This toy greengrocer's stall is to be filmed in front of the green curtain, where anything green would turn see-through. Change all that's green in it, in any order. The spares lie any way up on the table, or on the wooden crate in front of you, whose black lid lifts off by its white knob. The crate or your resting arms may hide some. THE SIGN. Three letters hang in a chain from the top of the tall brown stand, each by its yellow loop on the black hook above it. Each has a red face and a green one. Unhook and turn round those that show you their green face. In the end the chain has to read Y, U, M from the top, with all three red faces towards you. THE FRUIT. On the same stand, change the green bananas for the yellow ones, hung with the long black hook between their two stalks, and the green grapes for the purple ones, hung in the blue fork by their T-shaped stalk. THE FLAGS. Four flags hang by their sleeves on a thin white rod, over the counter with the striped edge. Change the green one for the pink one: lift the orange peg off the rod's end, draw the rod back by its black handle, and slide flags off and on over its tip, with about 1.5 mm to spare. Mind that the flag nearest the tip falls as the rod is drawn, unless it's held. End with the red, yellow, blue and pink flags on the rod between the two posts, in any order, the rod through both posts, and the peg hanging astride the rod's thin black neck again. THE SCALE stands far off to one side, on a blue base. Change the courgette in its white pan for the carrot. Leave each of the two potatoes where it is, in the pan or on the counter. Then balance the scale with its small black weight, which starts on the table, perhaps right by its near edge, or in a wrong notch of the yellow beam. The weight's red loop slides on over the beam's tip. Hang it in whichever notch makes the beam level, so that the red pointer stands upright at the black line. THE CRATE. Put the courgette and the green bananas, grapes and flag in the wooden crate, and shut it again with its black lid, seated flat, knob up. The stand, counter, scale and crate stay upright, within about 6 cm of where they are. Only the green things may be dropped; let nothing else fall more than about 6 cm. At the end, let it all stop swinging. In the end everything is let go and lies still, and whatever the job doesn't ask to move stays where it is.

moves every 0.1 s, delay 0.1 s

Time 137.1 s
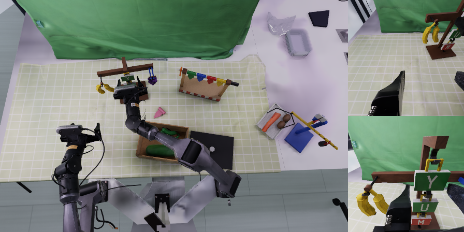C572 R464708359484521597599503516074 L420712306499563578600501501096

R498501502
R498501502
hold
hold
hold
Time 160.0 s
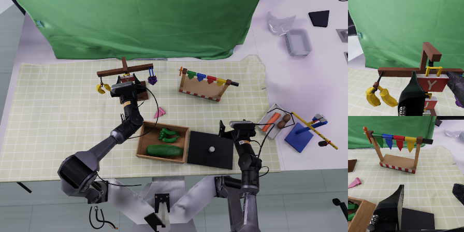C572 R579710311500559581600502498096 L462700355483527595598500518055

L499499507
L499498507
L500498505
L500499502
L501502501
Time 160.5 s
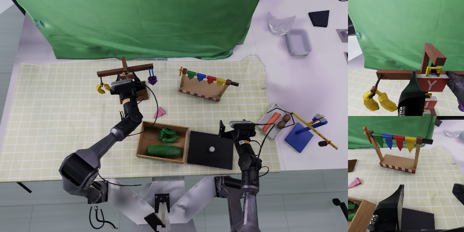C572 R579710311500559581600502498096 L462700358483527595598500518055

L501504500
L500506500
L499507500
L499506499
L498505499
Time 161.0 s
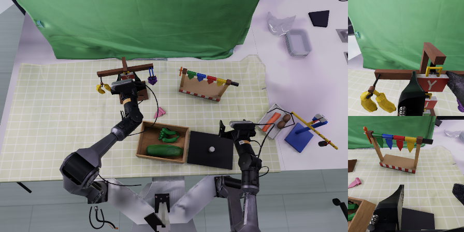C572 R579710311500559581600502498096 L462701359483526595598499517055

L498503499
L498503499
L498503498
L498503498
L497503499
L497502499
L498501499
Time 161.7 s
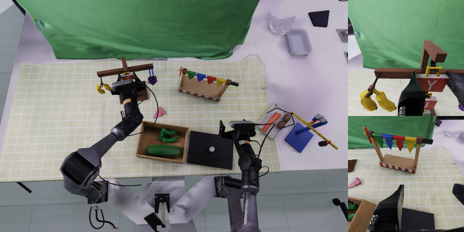C572 R579710311500559581600502498096 L462701358483526595598499517055

hold
hold
hold
hold
hold
L500501500500500500519
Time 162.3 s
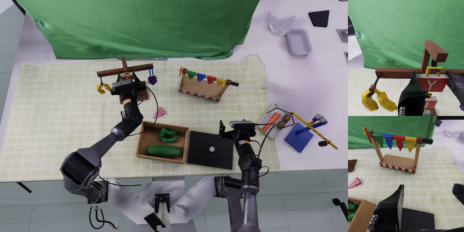C572 R579710311500559581600502498096 L462702358483526595598500518055

L500501500500500500519
L500500500500500500512
hold
hold
hold
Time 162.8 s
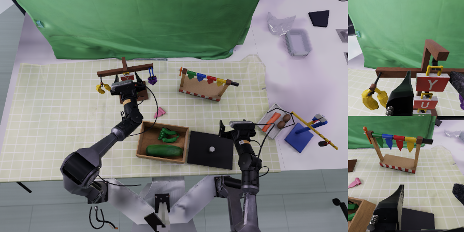C572 R579710311500559581600502498096 L462702358482527595598500518073

hold
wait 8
R492502512494498502500 L503494487501501500500
R485504523489496503500 L505488473502501499500
R486502522490496503500 L505489473
R484504524490497502500 L499490477501501498500
